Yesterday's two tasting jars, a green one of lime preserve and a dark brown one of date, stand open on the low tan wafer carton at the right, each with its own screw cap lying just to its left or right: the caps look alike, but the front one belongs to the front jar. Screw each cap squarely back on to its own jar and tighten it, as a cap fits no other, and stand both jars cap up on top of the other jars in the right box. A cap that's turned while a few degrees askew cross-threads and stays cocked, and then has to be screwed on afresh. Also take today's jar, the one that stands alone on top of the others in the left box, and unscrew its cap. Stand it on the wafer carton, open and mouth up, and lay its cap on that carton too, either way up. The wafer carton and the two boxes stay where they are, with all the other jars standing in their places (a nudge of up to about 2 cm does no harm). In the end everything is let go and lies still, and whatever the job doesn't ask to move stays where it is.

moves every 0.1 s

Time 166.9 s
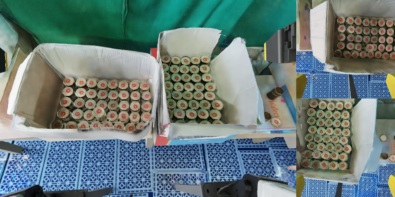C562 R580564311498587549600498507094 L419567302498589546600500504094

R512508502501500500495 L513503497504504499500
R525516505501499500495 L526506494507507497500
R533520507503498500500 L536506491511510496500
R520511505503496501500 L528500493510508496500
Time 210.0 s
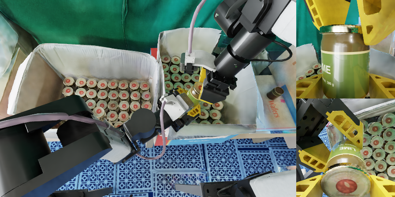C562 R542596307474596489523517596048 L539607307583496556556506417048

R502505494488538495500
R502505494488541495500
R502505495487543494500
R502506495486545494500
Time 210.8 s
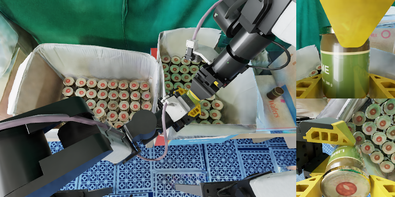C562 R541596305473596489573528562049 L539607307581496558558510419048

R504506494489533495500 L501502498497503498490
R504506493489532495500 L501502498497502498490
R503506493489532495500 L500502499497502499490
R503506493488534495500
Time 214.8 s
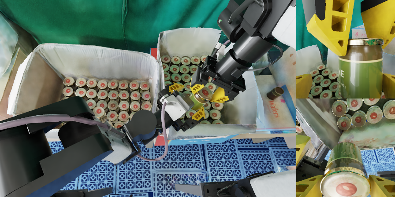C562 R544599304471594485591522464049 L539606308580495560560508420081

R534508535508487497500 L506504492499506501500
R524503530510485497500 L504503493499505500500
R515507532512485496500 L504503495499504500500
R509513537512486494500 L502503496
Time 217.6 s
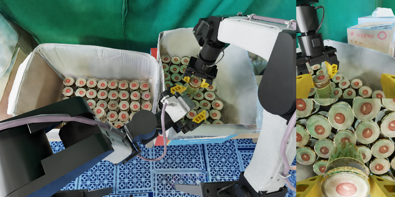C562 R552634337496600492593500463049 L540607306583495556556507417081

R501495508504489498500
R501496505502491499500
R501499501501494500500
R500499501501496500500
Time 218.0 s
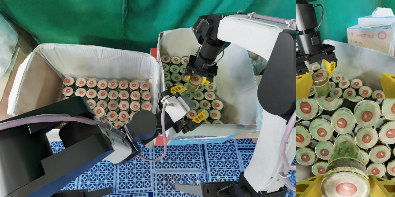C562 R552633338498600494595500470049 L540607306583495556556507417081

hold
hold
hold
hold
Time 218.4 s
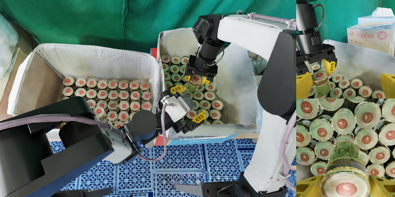C562 R552633339498600495596500472049 L540607306583495556556507417081

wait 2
R500509510
R501515519502501499500
R501516520
R504518515
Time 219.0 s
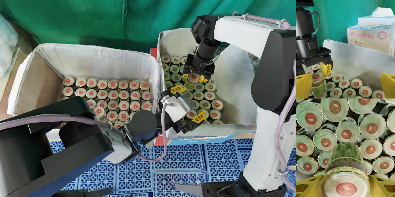C562 R552637343499600497596500472049 L540607306583495556556507417081

R504517514501501499500
R505516516
R505513511
R505512507
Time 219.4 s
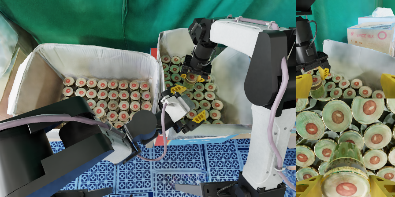C562 R551641346499600498596500472049 L540607306583495556556507417081

R504511505
R504512504
R504513502
R505511501
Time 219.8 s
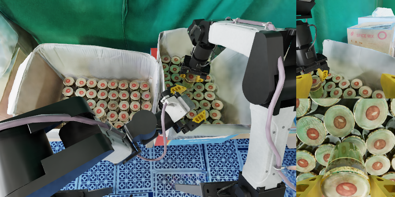C562 R551643348499600500596501472049 L540607306583495556556507417081

R505512499
R505514498
R505514498
R506512496497500499500
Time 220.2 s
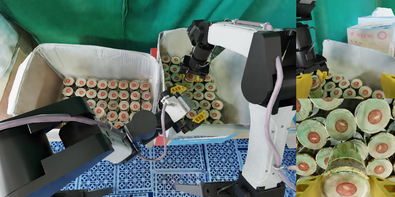C562 R551644349499600501596502472049 L540607306583495556556507417081

R506511494497500499500
R506510495497500499500
R506510494497501499500
R506510494497501499500
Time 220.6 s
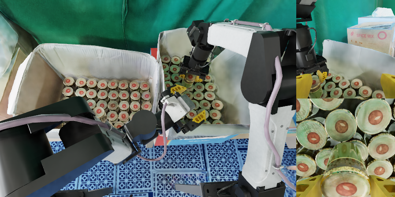C562 R551645349499600500596501472049 L540607306583495556556507417081

R506509494497501499500
R505507496
R504503498
R502501499
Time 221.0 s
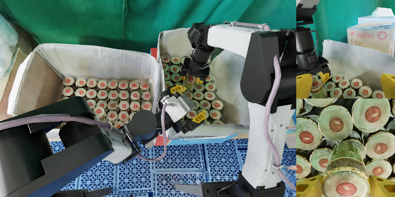C562 R552646348499600499596500472049 L540607306583495556556507417081

hold
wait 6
R501501499500500499520
R501501499500500499520
R500500500500500500512
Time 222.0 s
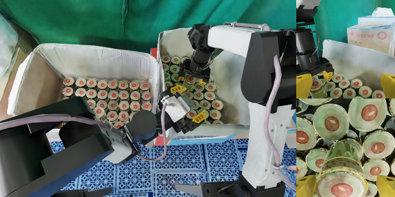C562 R553647347500600498596499471067 L540607306583495556556507417081

R497498502
R497498502
R497498502
R497498502
R497498502
R497498502
R497498502
R498498502
R498498502
R498498502
R499498502
R499499502
hold
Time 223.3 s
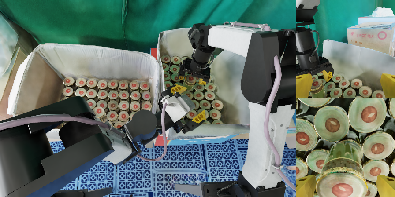C562 R553647348500600498596499471068 L540607306583495556556507417081

hold
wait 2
R499490502
R499480505
R499473505
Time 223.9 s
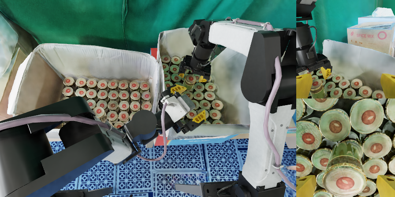C562 R552643349500600499596500471068 L540607306583495556556507417081

R499472502
R500459498
R500442498
R506428500505499501500
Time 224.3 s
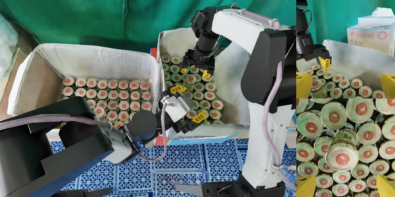C562 R553633348501600493596497472068 L540607306583495556556507417081

R512420501509498501500
R529427494512495502500
R545438490513493502500
R552458483511492501500
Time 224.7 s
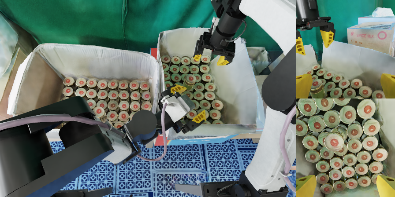C562 R562612347499600504597502474068 L540607306583495556556507417081

R549478481508491500500
R542490480506489500500
R526494483504490500500
R526492484505490500500
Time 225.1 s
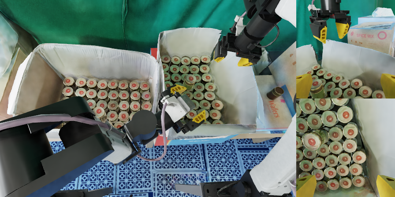C562 R576609343499599510598503481068 L540607306583495556556507417081

R530490484507491500500
R537489481507490500500
R529490483506492500500
R527490484506491500500
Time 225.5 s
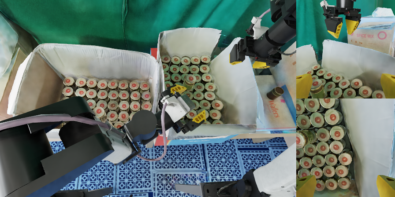C562 R588608339498599516599504486068 L540607306583495556556507417081

R529492483507491501500
R533492482508490501500
R525492484506492501500
R523491485506490501495
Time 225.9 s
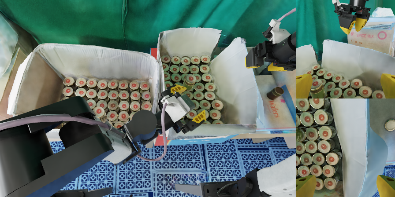C562 R599607336496597522600506492067 L540607306583495556556507417081

R526492485507490501495
R533492483508489501500
R524492485507492500500
R522493486507490500500
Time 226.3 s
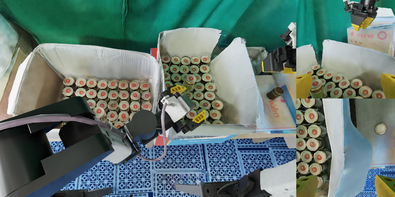C562 R611606332494596527600507498064 L540607306583495556556507417081

R524494486508489501500
R531494486510489501500
R523495489508491500500
R521500492508490501500
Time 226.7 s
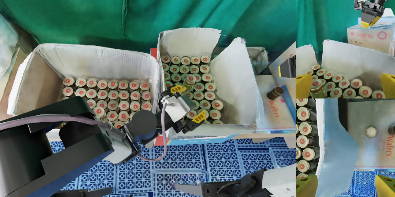C562 R622605328492594534600507505064 L540607306583495556556507417081

R525504495509489501500
R533508495510488502500
R525508497507490501500
R522510503508489501500
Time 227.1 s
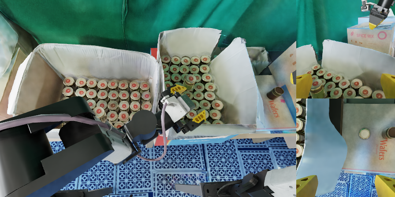C562 R632609326488591539599508512064 L540607306583495556556507417081

R524512508511488500500
R529518510512488501500
R520515504508491501500
R514518509508491501500
